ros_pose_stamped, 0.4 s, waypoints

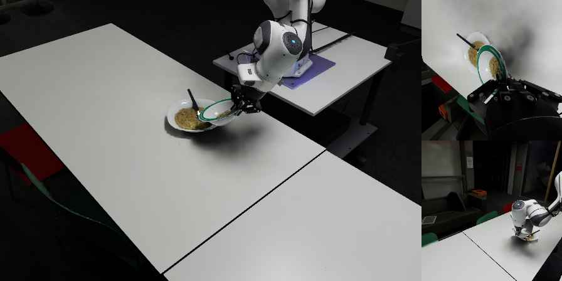R 500 178 145, 13 -47 -87, -25 83 -49, 13. Camera 1289 896 909, -52 -56 -65, -73 68 0
pose: {position: {x: 0.4995, y: 0.1778, z: 0.1454}, orientation: {x: -0.141, y: 0.957, z: -0.251, w: 0.031}}
gripper: {position: 0.0134}

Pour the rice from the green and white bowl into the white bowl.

pose: {position: {x: 0.5117, y: 0.1487, z: 0.1528}, orientation: {x: -0.111, y: 0.981, z: -0.155, w: 0.019}}
gripper: {position: 0.0000}
